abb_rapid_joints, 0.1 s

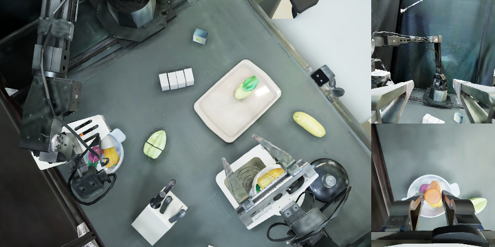R joints -45 19 -3 -2 82 -37, 291 -184 118, -6 -12 -99, -99 12 5, 29. L joints 8 -5 56 3 -66 -11, 49 38 270, 7 -97 25, -99 -4 15, 60. Camera 161 26 758, -12 -17 -98, -82 57 0
T_ROB_R: MoveAbsJ [-44.8,18.8,-3.4,-1.6,81.7,-37.1], vmax, fine, tool0;
T_ROB_R: g_MoveTo 28.8;
T_ROB_L: MoveAbsJ [7.6,-4.8,55.7,3.5,-65.5,-10.7], vmax, fine, tool0;
T_ROB_L: g_MoveTo 59.8;

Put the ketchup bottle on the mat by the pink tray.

T_ROB_R: MoveAbsJ [-44.1,17.4,-4.7,-1.6,83.0,-36.7], vmax, fine, tool0;
T_ROB_R: g_MoveTo 13.2;
